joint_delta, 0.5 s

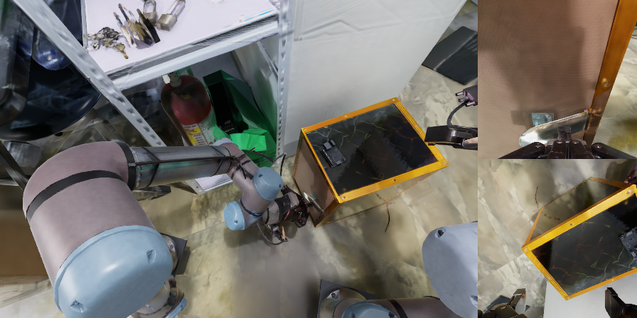R joints -71 -53 -112 -79 82 17, 370 -368 617, 46 -1 -89, 0 100 -1, 88. L joints -124 -109 -123 -169 -71 16, 293 -159 225, 41 -67 -62, -85 -52 1, 0. Camera 66 -81 1061, 37 22 -90, 26 -96 -13

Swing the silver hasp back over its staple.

L487494510506479481499
